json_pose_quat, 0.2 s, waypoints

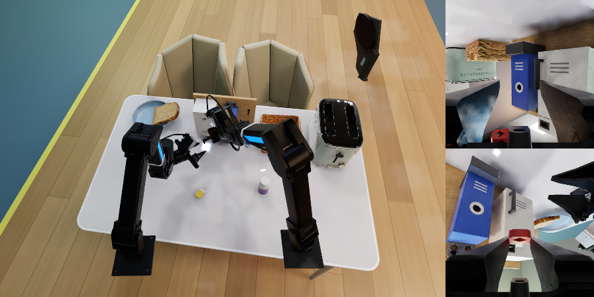R 443 -11 235, 59 32 -74, -46 89 1, 28. L 437 68 120, 53 -77 -35, 83 56 1, 51. Camera -191 -28 1101, 54 0 -84, -4 -100 -3
{"right": {"position": [0.443, -0.011, 0.235], "rotation": [0.349, -0.219, 0.907, 0.089], "gripper": 0.028}, "left": {"position": [0.437, 0.068, 0.120], "rotation": [0.504, 0.387, 0.726, -0.261], "gripper": 0.051}}

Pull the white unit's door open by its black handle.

{"right": {"position": [0.447, -0.004, 0.231], "rotation": [0.355, -0.116, 0.926, 0.045], "gripper": 0.000}, "left": {"position": [0.456, 0.069, 0.115], "rotation": [0.543, 0.308, 0.752, -0.214], "gripper": 0.042}}
